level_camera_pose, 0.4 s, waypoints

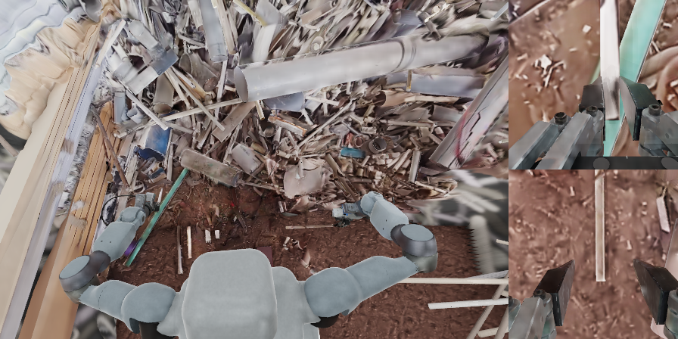R 386 1407 338, -34 94 -2, -5 0 100, 50. L -543 1430 443, 2 87 49, 99 4 -10, 15. Camera 1522, -1 91 41, 100 1 0
R597852334466594498495500600050 L364858361502587549599504490015

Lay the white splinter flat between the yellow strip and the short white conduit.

L395856334499589546600501500009
